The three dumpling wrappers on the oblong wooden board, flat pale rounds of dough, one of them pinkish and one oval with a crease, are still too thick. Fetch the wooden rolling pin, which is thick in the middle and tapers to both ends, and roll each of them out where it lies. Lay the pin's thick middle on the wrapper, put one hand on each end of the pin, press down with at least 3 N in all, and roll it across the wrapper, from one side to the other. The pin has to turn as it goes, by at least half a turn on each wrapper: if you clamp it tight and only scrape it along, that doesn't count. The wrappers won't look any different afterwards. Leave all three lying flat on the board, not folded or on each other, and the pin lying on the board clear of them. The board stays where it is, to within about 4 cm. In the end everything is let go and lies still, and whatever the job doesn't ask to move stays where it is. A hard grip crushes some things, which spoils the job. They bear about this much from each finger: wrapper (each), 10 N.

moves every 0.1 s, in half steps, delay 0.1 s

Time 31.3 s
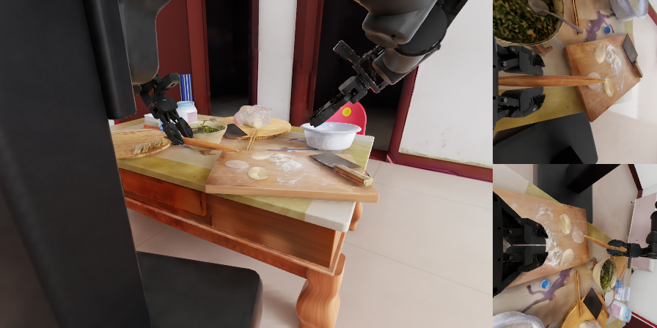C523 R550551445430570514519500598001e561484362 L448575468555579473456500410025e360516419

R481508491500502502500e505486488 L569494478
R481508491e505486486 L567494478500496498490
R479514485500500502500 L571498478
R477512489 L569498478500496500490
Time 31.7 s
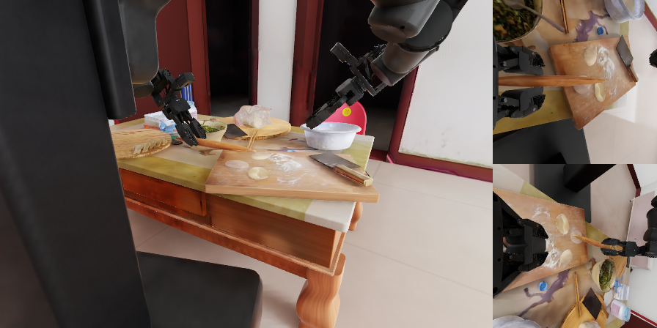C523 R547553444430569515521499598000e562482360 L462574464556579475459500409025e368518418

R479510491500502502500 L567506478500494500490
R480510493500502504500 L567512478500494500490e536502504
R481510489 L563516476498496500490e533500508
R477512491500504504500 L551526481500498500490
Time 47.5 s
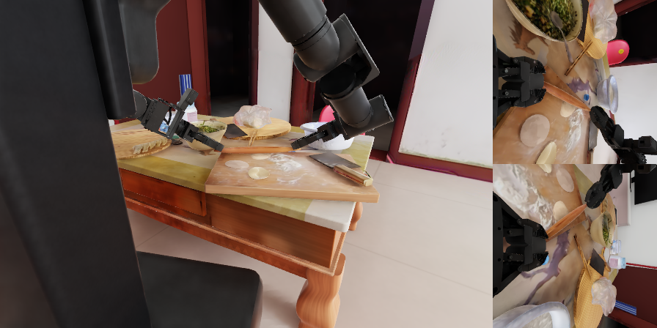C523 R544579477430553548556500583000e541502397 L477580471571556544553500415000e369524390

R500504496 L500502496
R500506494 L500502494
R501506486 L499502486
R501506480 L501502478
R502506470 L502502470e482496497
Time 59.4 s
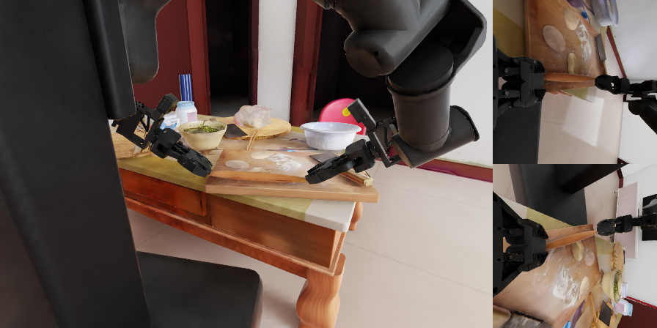C523 R543580410423557529536500593000e551494346 L474579416581557492490500401000e345514403

R491494513497494484536 L519490509503500512536
R487496513497492486530 L525490511503500510530
R488494509498496492513 L520488507502500504513
R493496510500496494500 L516490505502500504500
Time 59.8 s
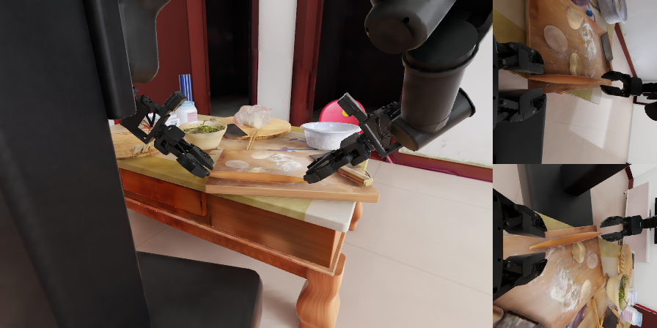C523 R542579411428564525533500594033e554486342 L476580417576564492490499400033e348515405

R492498508498496492500 L514492505502502506500
R493496510497496490500 L518490507502502506500
R490494509499496490500 L516492507502500508500
R490496509499496490500 L516492505502500506500
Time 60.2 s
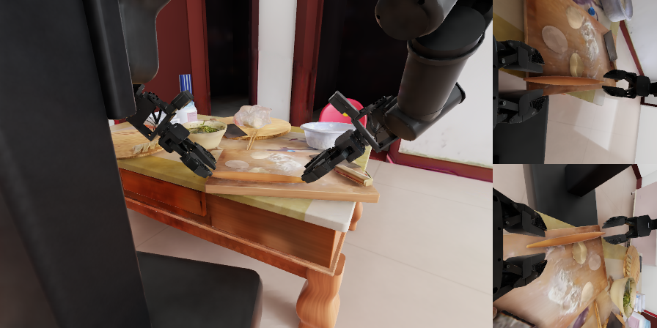C523 R540580412432570522531500595035e556483342 L478580418572569493490499400035e352517406

R492496506500496494500 L514488503
R496494508 L510490503
R500496506 L506492502
R502496506 L506492502
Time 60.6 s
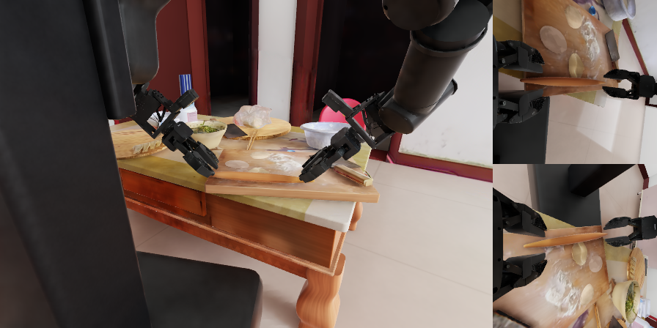C523 R539580412434572520529500596035e557480341 L479580419570571493490500400035e355518407

R502496506 L504492502
R500496506 L504492502
R500496504 L504494500
R500498502 L502496500
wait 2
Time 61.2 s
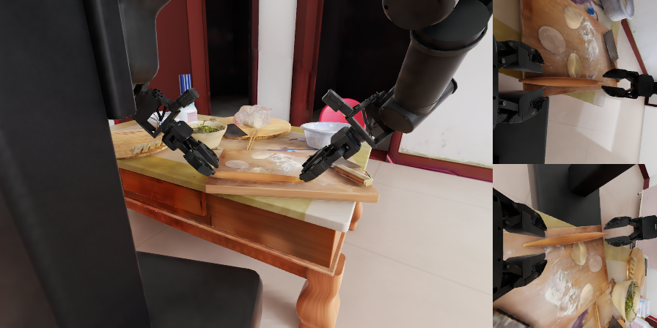C523 R539579412434572520528500596035e557480341 L479579419571570493490500400035e355518407

hold
hold
hold
R474498504498496494507 L496488504500500502514
R448496503497492488507 L494476508500500502514
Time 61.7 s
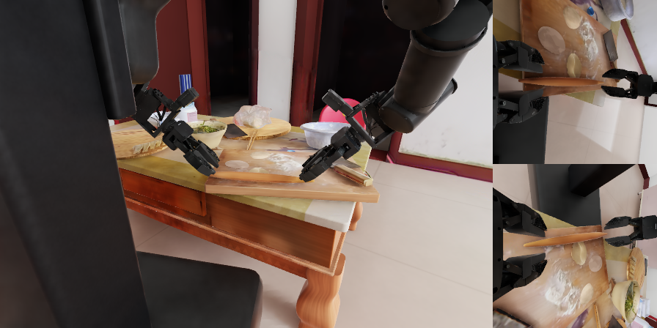C523 R539580413434573520529500596036e558479341 L479579419571571493490500400037e355518408

R428498500497484484506 L489462517500500500511
R424504498495480482500 L483456521
R438502502497484486500 L485464519
R454506501497488488500 L481462521
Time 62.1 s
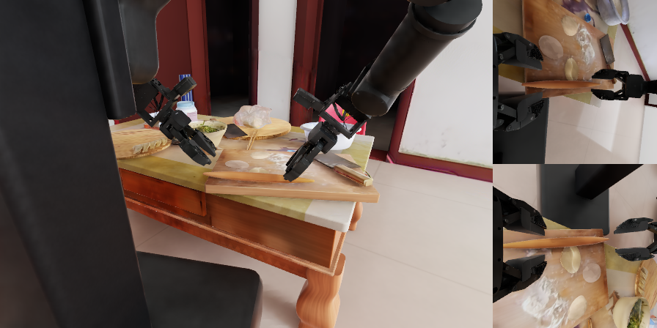C523 R527580414442581512519499598042e560474341 L477571422570571493490500400048e354517410

R466518496495488486500 L473456526
R474518498498492492500 L470450536
R482516501 L468452534
R492512498 L479472523
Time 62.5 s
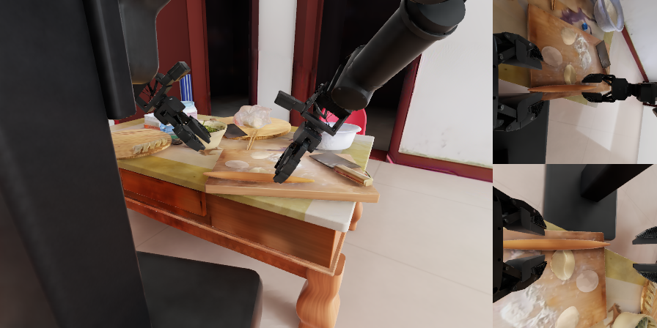C523 R521583414448585507513500599042e561474343 L472562426570571493490500401049e350514412

R498506498500500500460 L485482517
R502504498500500500460 L483482513
R502490498500500500466 L487488513
R500478498500500500475 L494496506
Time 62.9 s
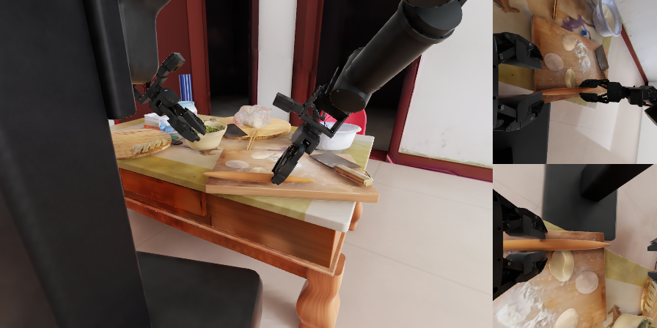C523 R520583414448585507513500599025e561474343 L469558430570571493490501400049e348512414

R498472500500500500475
R498484498498500500475
R500488498
R500486498
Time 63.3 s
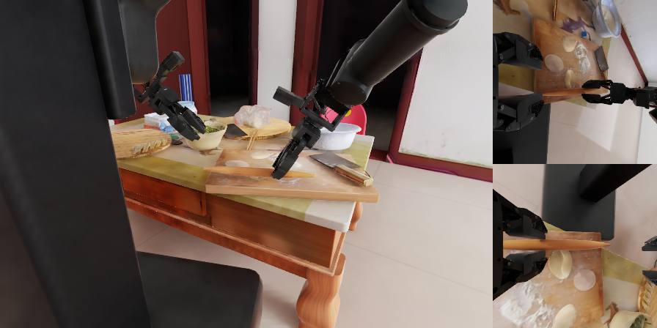C523 R521580414448585507513500599025e561472342 L469558430570571494490501400049e347512414

R498486498
R498488498
R498488498
R498488498
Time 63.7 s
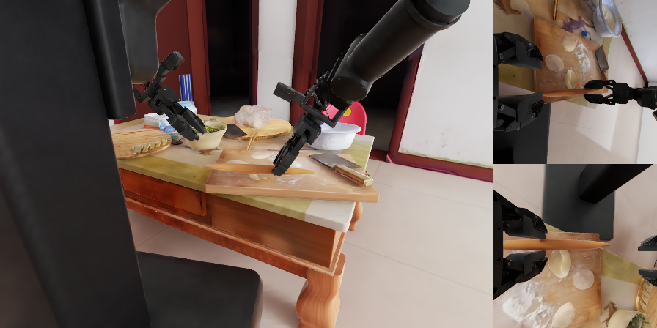C523 R521577414448585507513500599025e561471341 L469558430570571493490500400049e347512414

R498488498
R498492498
hold
hold
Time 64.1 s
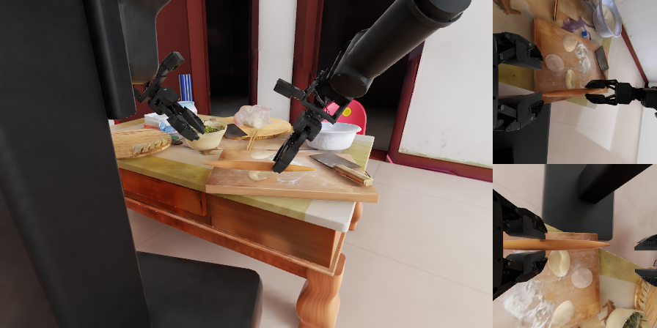C523 R521575414448585507513500599025e561470340 L469558430570571493490500400049e347512414

R498500496
hold
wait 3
R506500504500508500490
R513498509500514500490
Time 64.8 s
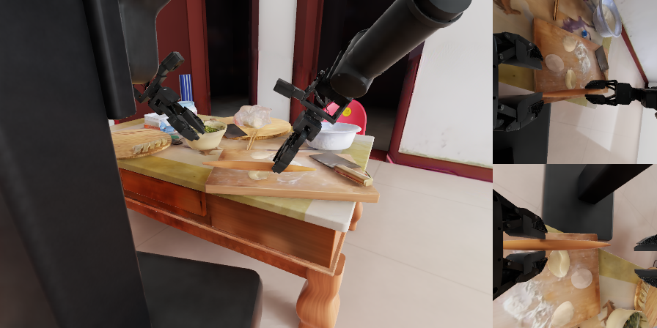C523 R521575414448585507514500599025e560470339 L469558430570571493490500400049e347512414

R523496515502526500490
R529494522502534500490
R533496520500536500490
R533496524500536500490
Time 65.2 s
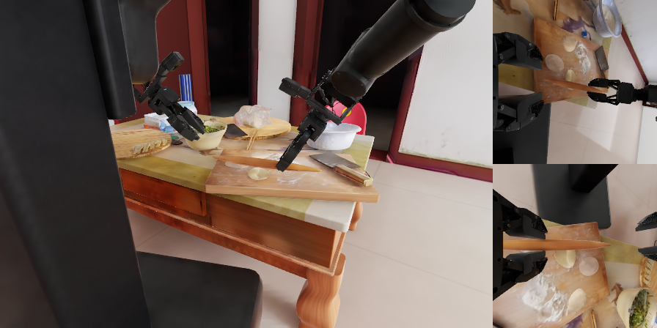C523 R525574417450585517533500594025e557472333 L469558430570571493490500400049e347512414

R531498522500536500490
R529498522502536498490
R529498522502536498490
R527498520502534500490
